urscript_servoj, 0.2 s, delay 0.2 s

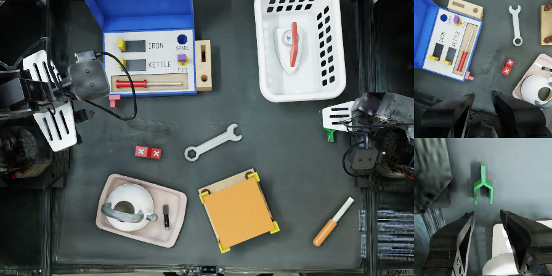R joints -29 -29 60 1 57 -120, 81 -317 74, 0 2 -100, -3 100 2, 35. L joints 18 -26 17 1 85 -3, 83 223 281, 9 -24 -97, -94 -34 0, 21. Camera 0 -2 857, 4 1 -100, 0 -100 -1
servoj([-0.5016, -0.5022, 1.0405, 0.0103, 0.9956, -2.0888]) # right
rq_move(114) # right
servoj([0.3089, -0.4623, 0.2976, 0.0168, 1.4775, -0.0550]) # left
rq_move(170) # left

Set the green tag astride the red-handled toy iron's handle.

servoj([-0.4877, -0.4546, 1.0675, 0.0181, 0.9420, -2.0855]) # right
rq_move(112) # right
rq_move(173) # left
